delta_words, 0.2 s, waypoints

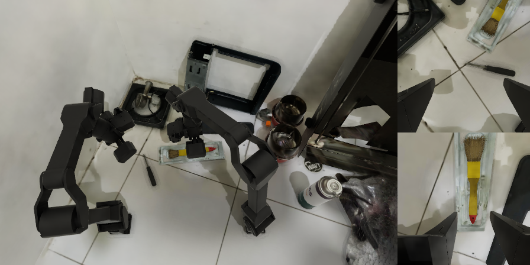R -21 743 373, 2 100 -1, -12 1 99, 40. L -254 709 353, 27 95 16, 59 -3 -81, 85. Camera 862, -1 88 48, 100 1 0

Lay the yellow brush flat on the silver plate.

done
